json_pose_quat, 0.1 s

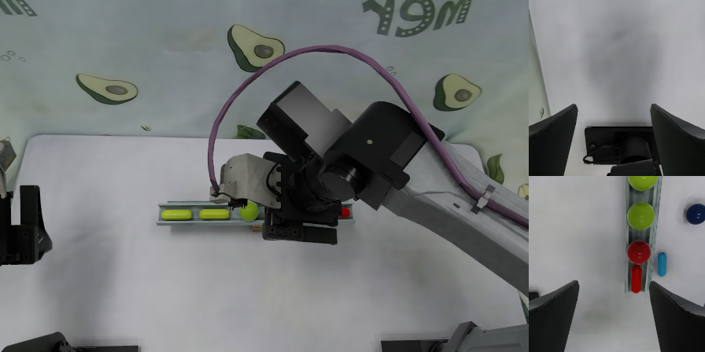R 214 -68 177, 3 31 -95, 100 -3 2, 67. L 179 347 168, 42 0 -91, 0 -100 0, 70. Camera 42 2 729, 39 -2 -92, -2 -100 1
{"right": {"position": [0.214, -0.068, 0.177], "rotation": [0.101, -0.707, -0.689, -0.120], "gripper": 0.067}, "left": {"position": [0.179, 0.347, 0.168], "rotation": [0.000, 0.977, -0.001, 0.214], "gripper": 0.070}}

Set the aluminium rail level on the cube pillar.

{"right": {"position": [0.213, -0.066, 0.169], "rotation": [0.121, -0.700, -0.695, -0.114], "gripper": 0.068}, "left": {"rotation": [0.000, 0.977, -0.002, 0.214]}}
